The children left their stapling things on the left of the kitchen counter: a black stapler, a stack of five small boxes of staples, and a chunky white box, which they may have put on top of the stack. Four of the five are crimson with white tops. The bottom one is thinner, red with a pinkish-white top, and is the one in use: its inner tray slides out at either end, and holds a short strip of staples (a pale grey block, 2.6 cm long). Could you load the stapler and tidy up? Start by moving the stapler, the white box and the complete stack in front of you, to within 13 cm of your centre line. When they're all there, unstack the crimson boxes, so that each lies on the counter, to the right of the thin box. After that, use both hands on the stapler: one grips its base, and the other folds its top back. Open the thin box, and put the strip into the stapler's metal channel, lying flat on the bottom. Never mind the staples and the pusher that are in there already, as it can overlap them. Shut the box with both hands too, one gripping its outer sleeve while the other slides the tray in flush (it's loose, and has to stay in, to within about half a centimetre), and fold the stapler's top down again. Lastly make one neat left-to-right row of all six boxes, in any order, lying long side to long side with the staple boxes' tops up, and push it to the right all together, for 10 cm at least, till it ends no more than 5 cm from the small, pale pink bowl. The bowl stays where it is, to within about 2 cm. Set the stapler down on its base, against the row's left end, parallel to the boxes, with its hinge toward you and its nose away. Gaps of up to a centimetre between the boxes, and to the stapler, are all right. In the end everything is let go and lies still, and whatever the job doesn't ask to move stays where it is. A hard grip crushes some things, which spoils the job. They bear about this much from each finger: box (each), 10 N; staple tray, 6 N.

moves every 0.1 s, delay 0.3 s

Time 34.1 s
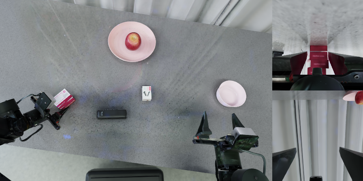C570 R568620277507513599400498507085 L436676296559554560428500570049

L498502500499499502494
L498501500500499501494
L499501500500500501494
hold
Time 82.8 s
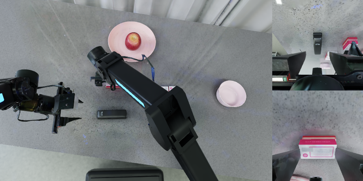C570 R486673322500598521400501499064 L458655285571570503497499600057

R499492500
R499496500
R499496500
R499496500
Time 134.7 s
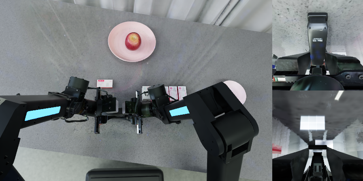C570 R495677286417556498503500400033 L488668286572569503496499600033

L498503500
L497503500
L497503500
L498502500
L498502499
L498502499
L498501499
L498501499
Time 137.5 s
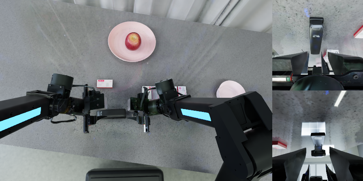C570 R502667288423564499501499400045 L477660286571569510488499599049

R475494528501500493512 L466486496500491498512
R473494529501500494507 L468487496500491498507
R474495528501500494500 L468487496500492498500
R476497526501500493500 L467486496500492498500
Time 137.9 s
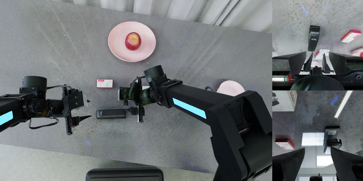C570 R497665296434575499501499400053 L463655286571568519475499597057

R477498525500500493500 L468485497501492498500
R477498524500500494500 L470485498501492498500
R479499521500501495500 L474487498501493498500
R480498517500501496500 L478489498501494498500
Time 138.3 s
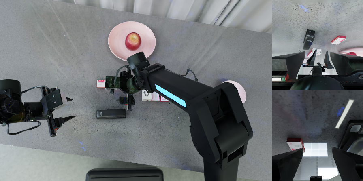C570 R490667307446584499502500400057 L450650286570566528463500593061

R482497514501500497500 L482490498501496498500
R484495512501500499500 L486491499501497499500
R486495511500500500500 L490493499500497499500
R486495510 L492495499
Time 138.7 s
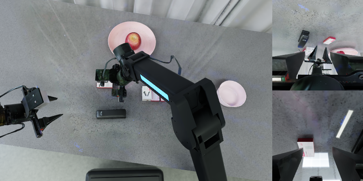C570 R485670315457590499501499400057 L440646285568564535454500589061

R487495508500500502500 L492494499500498499500
R486494507 L493495499
R486494507501500503500 L493496499500498499500
R486494508501501502500 L493495499
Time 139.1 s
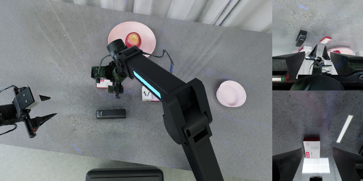C570 R483671318463593499501499400057 L436644286567563538450500587061

R487494507 L494496500500498499500
R488493504500500504500 L498497500
R490493503500500505500 L500498499
R490493503500500505500
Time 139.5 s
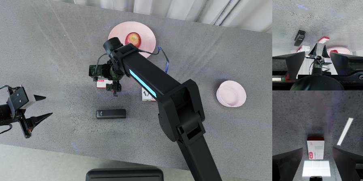C570 R481672320466594499501499400057 L433643285567563540448500586061

R490492503501500506500
R490492503501500506500
R491492503501500505500
R493493503501500504500
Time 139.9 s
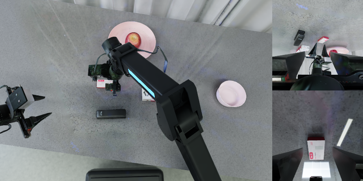C570 R481672320467594499501499400057 L433643286566563541448500585061

R495495502
R497497501
hold
hold
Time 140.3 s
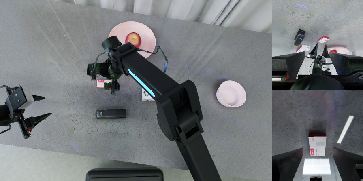C570 R479671321463593499501500400057 L433643285567562541448500585061

hold
R495508500500499500495
R491516499500499500495
R493516498
R495517497498500499494
R495514500499500499495
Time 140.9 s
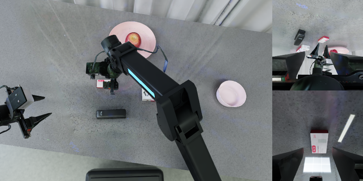C570 R477671322462592500501501400054 L433643285567562541448500585061

R497513499499500499495
R500509497499500499494
R501505499499500499494
R502504499500500499494
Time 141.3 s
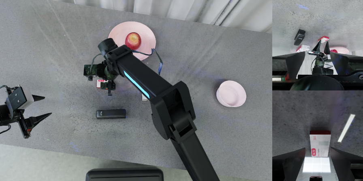C570 R475675322462592500502500400047 L433643285567562541448500585061

R502504499499500499494
R502504499499500499494
R501503499500500499495
R502504499
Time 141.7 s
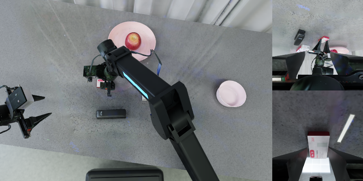C570 R474676321462592499502500400039 L433643285567562541448500585061

R502503499
R502503499
R502497499
R501491499
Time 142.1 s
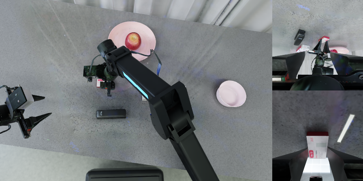C570 R474676321462592499502500400036 L433643285567562541448500585061

R502487499
R501483500
R498484502
R497488503
R498492502
R498493502
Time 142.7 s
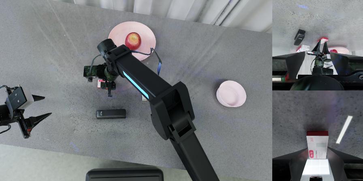C570 R475674320463593498502499400036 L433643285567562541448500585061

R498493502
R498493502
R498495502
R499497501
hold
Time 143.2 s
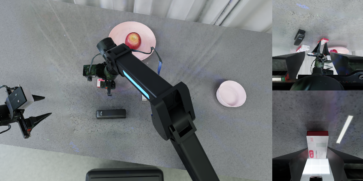C570 R475673321463593498502499400036 L433643285567562541448500585061

hold
hold
hold
hold
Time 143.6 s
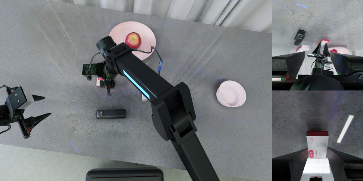C570 R475672321463593499502500400036 L433643285567562541448500585061

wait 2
R503499500500505501500
R507499499500510501500
R510497500500517501500
R512496501501521501500
R514497501501523501500
R513497501501523501500
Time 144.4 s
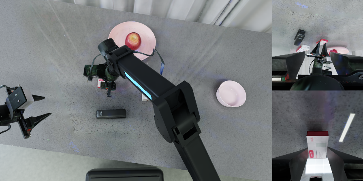C570 R477672319463593501494499400036 L433643285567562541448500585061

R514497501501523501500
R514497501501523501500
R514496502501524501500
R514496501501524500500
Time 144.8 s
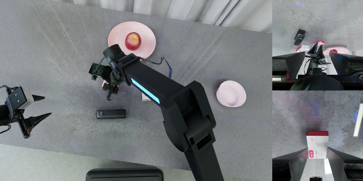C570 R482671317465593511467499406036 L433643285567562541448500585061

R514497501501523500500
R513497500501523501500
R514497500501523501500
R514496500502523501500
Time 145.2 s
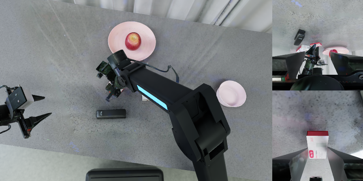C570 R487670316470593521441499419036 L433643285567562541448500585061

R514496500502523500500
R515497500501524500500
R515497499501524500500
R516497499501524500500
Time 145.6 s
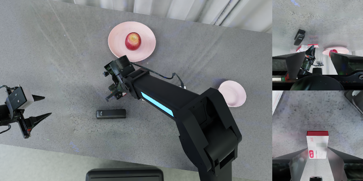C570 R493669315476593528421499438036 L433643285567562541448500585061

R515497499502523500500
R516497500502524500500
R515499500502524500500
R515501500501523500500
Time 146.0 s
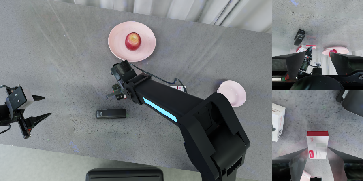C570 R498669313486593534407499463036 L433643285567562541448500585061

R515507499501518499500
R515510499501512499500
R512509500501507499500
R509509503502504499500
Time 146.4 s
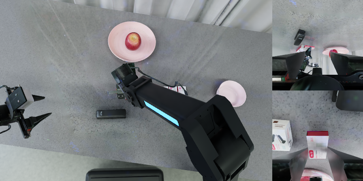C570 R503669312495593537400498490036 L433643285567562541448500585061

R507510504502502498500
R506510503
R506509503
R506508504
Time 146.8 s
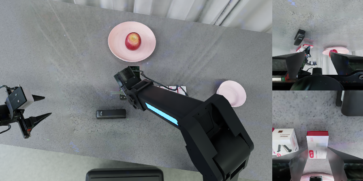C570 R505672311497593537400498498036 L433643285567562541448500585061

R507509503
R506507503
R505504503
R505503502
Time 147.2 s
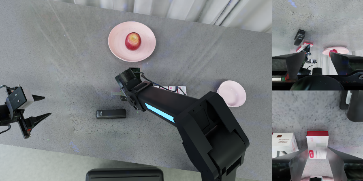C570 R506675311498593537400498499036 L433643285567562541448500585061

R505503502
R505503502
R505503501
R504503501
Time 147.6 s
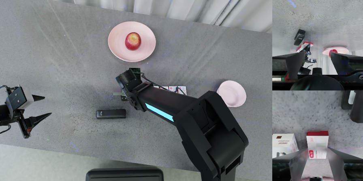C570 R506676312498592538400498499036 L433643285567562541448500585061

R504503500
R503503499
R503502499
R503502499
R503502499
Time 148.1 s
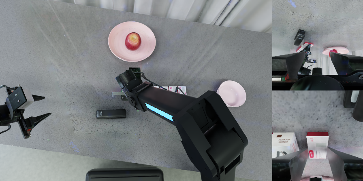C570 R507676312499592539400499499036 L433643285567562541448500585061

R502502498
R502502498
R502502498
R502501499
R501501499
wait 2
R501501499500501500509
R501501499500501500509
R497497501500500501506
R496498500
R495498500
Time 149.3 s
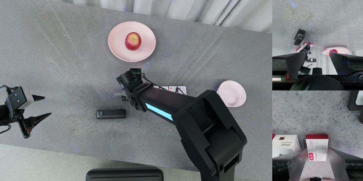C570 R508677312501592538400501500041 L433643285567562541448500585061

R495498500
R494488499
R492477498500498502500
R492478500499491501500
R491484504499484502500
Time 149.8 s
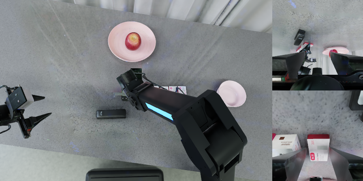C570 R509677311501593538400501500044 L433643285567562541448500585061

R493492504497480501500
R493493504497479500500
R492492505498478500500
R492495503498477499500
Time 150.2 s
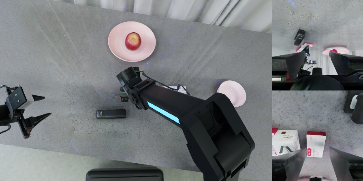C570 R507673310496594532401500487044 L433643285567562541448500585061

R493496503497478498500
R492495503497478498500
R493495503498478499500
R493496503498478499500
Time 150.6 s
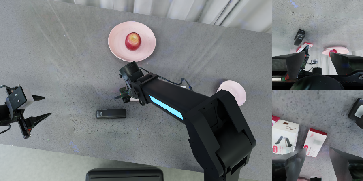C570 R506672310490596525408500462044 L433643285567562541448500585061

R492496503498478498500
R492496502498478498500
R492496502498478497500
R492497502498478497500
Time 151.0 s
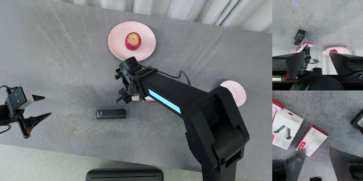C570 R504672310488598516421500439044 L433643285567562541448500585061

R492496501498478497500
R492496501498478498500
R492496501499478498500
R492497501499478497500
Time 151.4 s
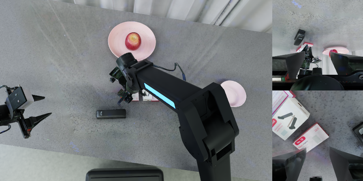C570 R503673310490599508440500420044 L433643285567562541448500585061

R491497501499477496500
R492497501500477496500
R493497501500478496500
R494497501500479496500
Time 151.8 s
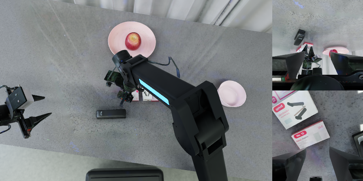C570 R501673309493600502463499407044 L433643285567562541448500585061

R494497501500482497495
R495497501501485498495
R496497502501491500500
R496496503501496501500
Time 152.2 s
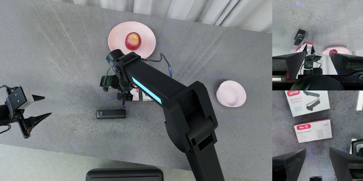C570 R499673309499600499491499400043 L433643285567562541448500585061

R495496503
R496496502
R496497502
R496497502
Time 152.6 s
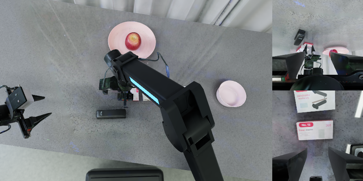C570 R499673309501600499497499400040 L433643285567562541448500585061

R496497502
R497497501
R498498500
hold
hold
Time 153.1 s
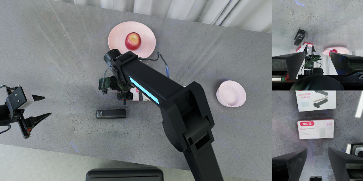C570 R499673309500600500498500400040 L433643285567562541448500585061

R502507500
R505515500
R509515501
R513511503
R516506503
R518502503
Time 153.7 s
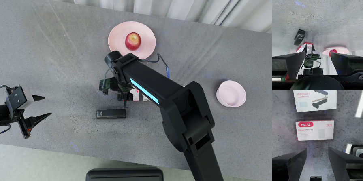C570 R500675309500600499498499400040 L433643285567562541448500585061

R518499503
R519500503
R520500503
R522500503
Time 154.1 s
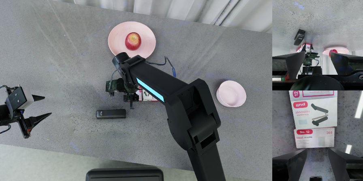C570 R506678309500600499498499400040 L433643285567562541448500585061

R527500503
R530500503
R531500504
R530500504
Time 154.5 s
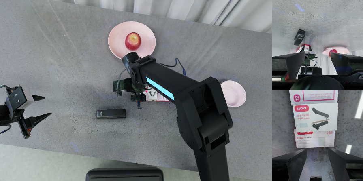C570 R513677309499600499498499400040 L433643285567562541448500585061

R530501503
R530501502
R520500502
R518500502
